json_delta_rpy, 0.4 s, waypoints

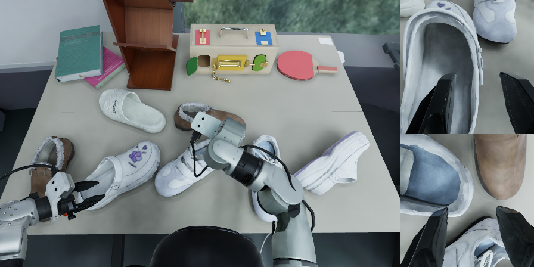R 374 -41 118, 38 2 -92, 84 -42 34, 44. L 212 277 109, 51 -68 -52, -76 -64 9, 38. Camera 89 6 688, 47 3 -88, 7 -100 0

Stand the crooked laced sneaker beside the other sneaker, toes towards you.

{"right": {"position": {"x": -1.7, "y": 8.0, "z": -0.2}, "rotation": {"roll": -0.4, "pitch": -0.6, "yaw": -0.2}}, "left": {"position": {"x": 0.6, "y": -0.2, "z": 0.6}, "rotation": {"roll": 0.0, "pitch": -0.2, "yaw": 0.0}, "grip": 0.46}}
